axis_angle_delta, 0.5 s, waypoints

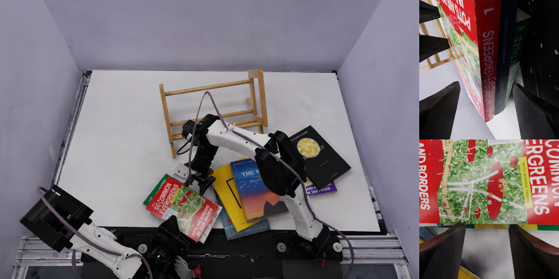R 182 58 62, -63 38 -67, 54 84 -2, 52. L 60 124 52, 73 -46 -50, -42 28 -87, 61. Camera -157 14 953, 51 -1 -86, -1 -100 0

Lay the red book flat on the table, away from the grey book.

right position: -3.6 2.5 0.6; rotation: 0.99 -0.12 0.03 1.3; gripper: 5.2
left position: 0.2 0.0 0.0; rotation: -0.13 0.09 0.99 0.3; gripper: 6.0
